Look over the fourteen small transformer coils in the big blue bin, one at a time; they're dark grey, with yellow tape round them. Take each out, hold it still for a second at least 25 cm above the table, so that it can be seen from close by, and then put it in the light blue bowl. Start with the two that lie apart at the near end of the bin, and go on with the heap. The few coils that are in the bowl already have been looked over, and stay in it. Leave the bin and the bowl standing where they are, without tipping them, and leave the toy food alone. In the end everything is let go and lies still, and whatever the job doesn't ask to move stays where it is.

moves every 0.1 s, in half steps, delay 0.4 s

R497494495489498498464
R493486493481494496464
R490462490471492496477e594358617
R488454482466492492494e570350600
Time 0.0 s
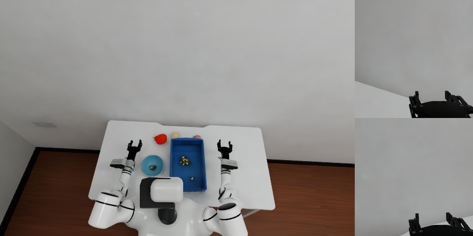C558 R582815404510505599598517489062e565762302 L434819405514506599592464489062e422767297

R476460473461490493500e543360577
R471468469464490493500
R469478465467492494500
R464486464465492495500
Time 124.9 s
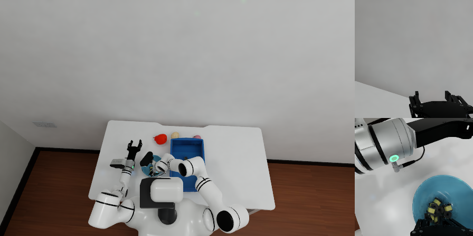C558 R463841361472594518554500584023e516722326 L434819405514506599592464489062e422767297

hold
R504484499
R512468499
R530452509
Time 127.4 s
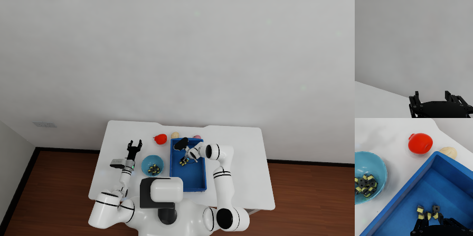C558 R516834381484595525576496565026e544708338 L434819405514506599592464489062e422767297

R509514499
R503514498499506498500
R502516496499506498500
R499516498500504500500
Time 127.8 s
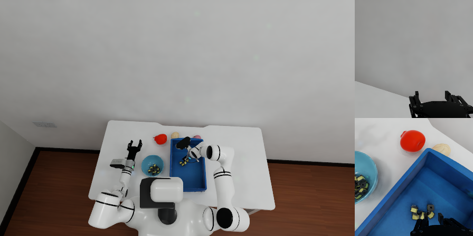C558 R519836383486595526579495562026e545711338 L434819405514506599592464489062e422767297

R501516502498506501500
R502514499
R498508494
R497506492
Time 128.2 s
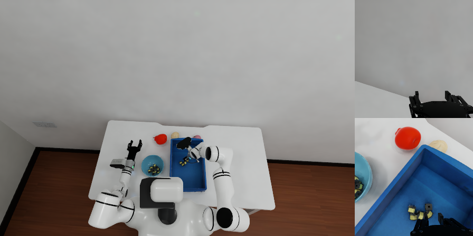C558 R521839384488596527581494559026e545713337 L434819405514506599592464489062e422767297

R498504494
R498504494
R498504494
R499502496
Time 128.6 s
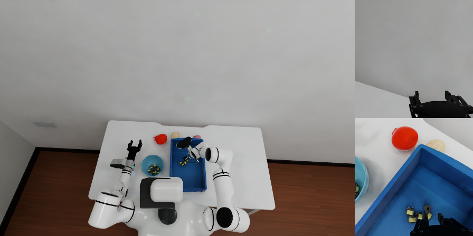C558 R521840385488596527582494557026e545715337 L434819405514506599592464489062e422767297

R499502496
hold
hold
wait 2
R496514508501500497500
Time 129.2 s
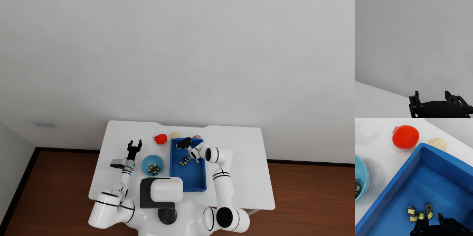C558 R521841384488596526582495557026e545716337 L434819405514506599592464489062e422767297

R490528517501500494500
R490536510
R492536503
R498530501
R498524501
R499516498
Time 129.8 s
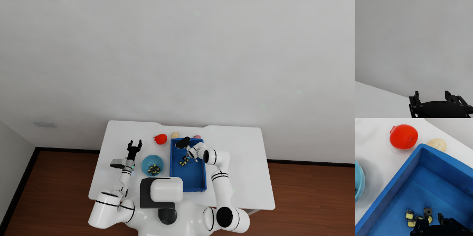C558 R519845387490596527582492557026e543721336 L434819405514506599592464489062e422767297

R499512498
R498512501
R497516502
R498516501
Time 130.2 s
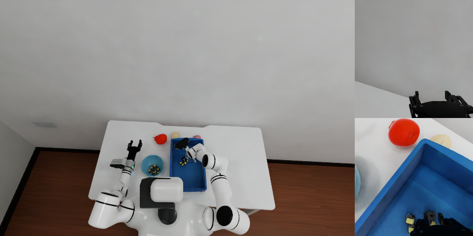C558 R519849388490596527582493557026e542728334 L434819405514506599592464489062e422767297

R499514498
R499508498497500499474
R499504498497500499474
R499502498500500500486
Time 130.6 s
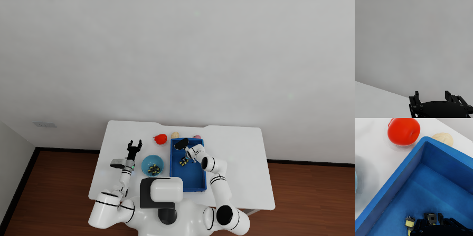C558 R519852389490596527582492557026e542733332 L434819405514506599592464489062e422767297

R499502496500500500486
R501500497500500500486
hold
hold
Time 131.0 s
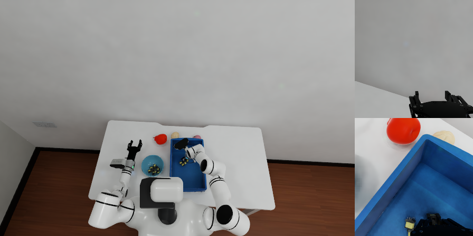C558 R519853389490596526582493557014e541735331 L434819405514506599592464489062e422767297

hold
R501488497
R501474494
R501448502
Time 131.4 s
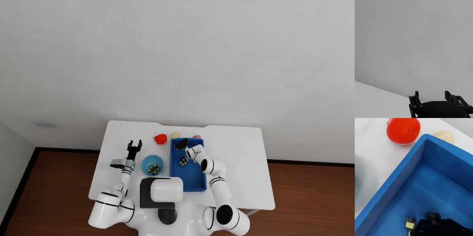C558 R519853389490596527582493557014e541735331 L434819405514506599592464489062e422767297

R500428507502500499490
R493404505497504499490
R487390502496508501490
R480384499496508501490
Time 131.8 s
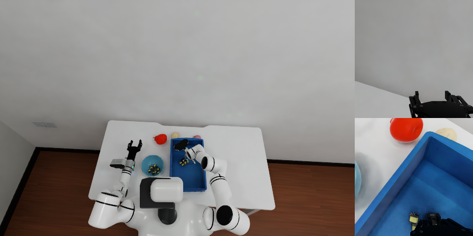C558 R518850385490596524582494557014e542729333 L434819405514506599592464489062e422767297

R473384496496508501490
R468386493496508501490
R464388490494508502490
R459390489494508502490
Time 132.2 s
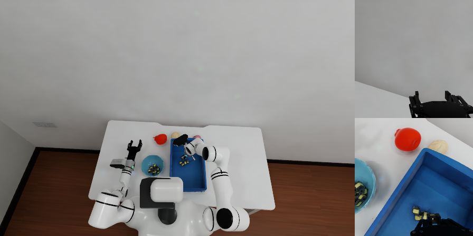C558 R517833383492598520584496554014e541709337 L434819405514506599592464489062e422767297

R458390488494508502490
R459408489494508502490
R465424495496510501490
R472442495494508499490
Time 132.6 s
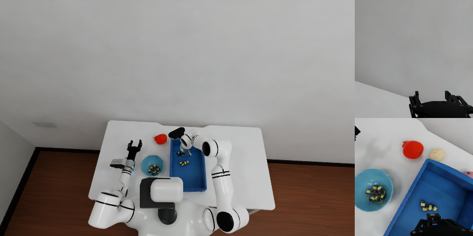C558 R509808378493599514588500548014e538690334 L434819405514506599592464489062e422767297

R473450496494506502490
R484474501
R492492503
hold
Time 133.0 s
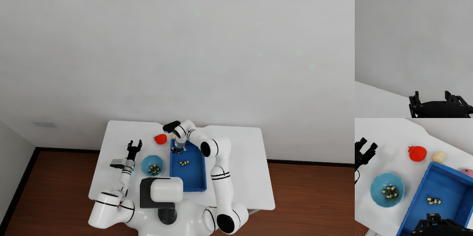C558 R503794375494599509590502544014e536683331 L434819405514506599592464489062e422767297

hold
hold
R498498504
hold
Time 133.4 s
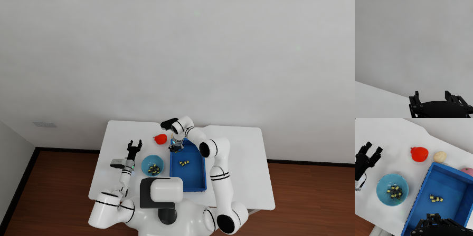C558 R501789375493600507591503542014e535682331 L434819405514506599592464489062e422767297

hold
hold
hold
hold
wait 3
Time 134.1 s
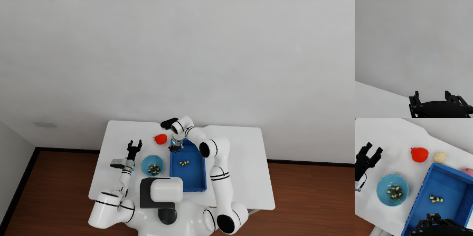C558 R501789375493600507591503542014e535681331 L434819405514506599592464489062e422767297

hold
hold
hold
hold
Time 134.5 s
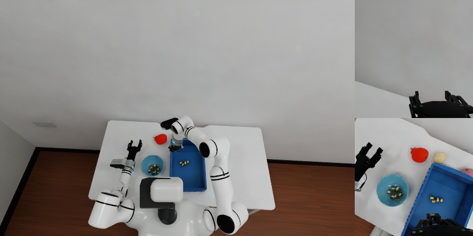C558 R501789375493600507591503542014e535681331 L434819405514506599592464489062e422767297

R489512498505494504490
R477526499510486508490
R466540496513480508490
R459550497514478510490
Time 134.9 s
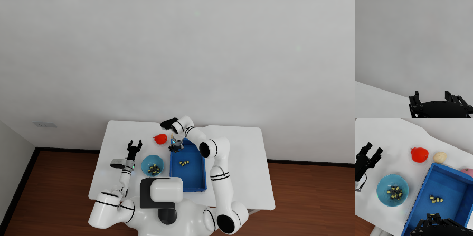C558 R500789375493599507591503542014e535681331 L434819405514506599592464489062e422767297

R476538492506486505490
R477540491505488504490
R463550499509486506490
R463558489508484504490
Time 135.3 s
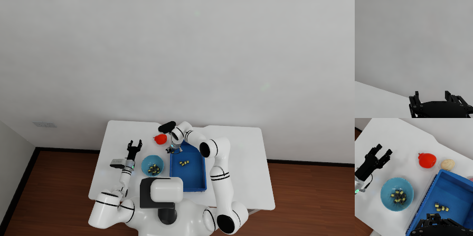C558 R493796375485598515585505553014e534682331 L434819405514506599592464489062e422767297

R466560492509484506490
R461562493510484508490
R467560491506484505490
R466560489506484505490
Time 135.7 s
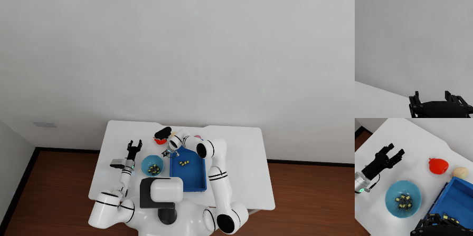C558 R487803375480596519580505560014e532687332 L434819405514506599592464489062e422767297

R462564494510484508490
R466562492509484506490
R468564493506484505490
R468566495509484506490
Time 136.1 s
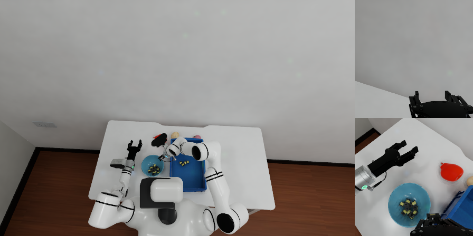C558 R479814375472593523573505569014e528695333 L434819405514506599592464489062e422767297

R470564491507486507490
R476558490507486507490
R482550495507488507490
R486544493506488505490
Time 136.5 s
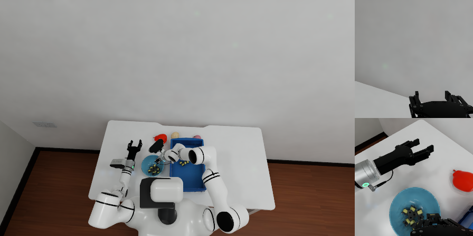C558 R471825376465590527564502577014e526708333 L434819405514506599592464489062e422767297

R494526495502494503490
R497522495
R494522499
R495526493
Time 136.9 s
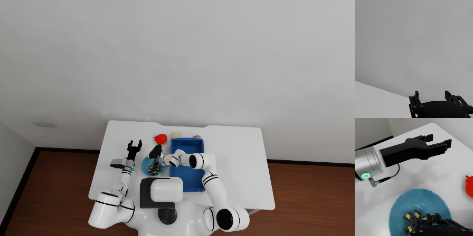C558 R466835376458586528555500583014e528721332 L434819405514506599592464489062e422767297

R497522492
R498514494
R499514496
R498516497
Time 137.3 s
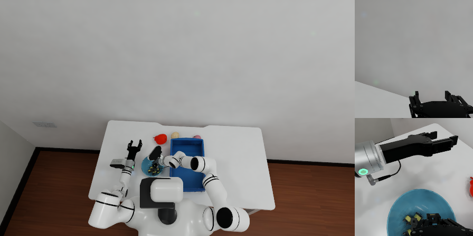C558 R464839376456585529554499584014e529728331 L434819405514506599592464489062e422767297

R499520496
R500516493
R502510492497500499514
R501504494497500499507
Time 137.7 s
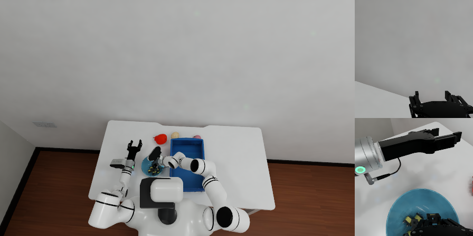C558 R463842376456585529554499584014e529732329 L434819405514506599592464489062e422767297

R502504496
R501504494
R501504494
hold
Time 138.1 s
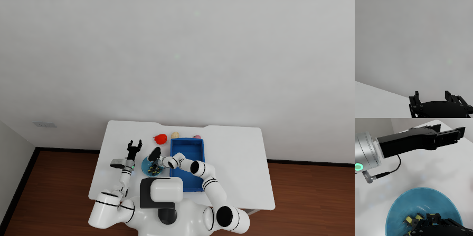C558 R463843376456585528554500584022e529735328 L434819405514506599592464489062e422767297

hold
hold
R505484497
R511468495
